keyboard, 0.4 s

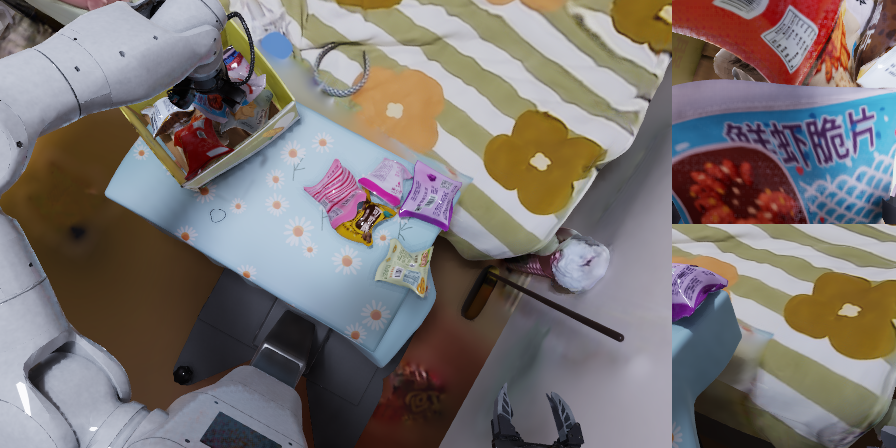R 338 794 -266, 9 58 81, 99 1 -12, 79. L -233 841 293, -12 99 0, -81 -9 58, 72. Camera 1039, 0 100 5, 100 0 0

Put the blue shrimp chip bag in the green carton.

L> a35 f37 w63 q4 l1 x3
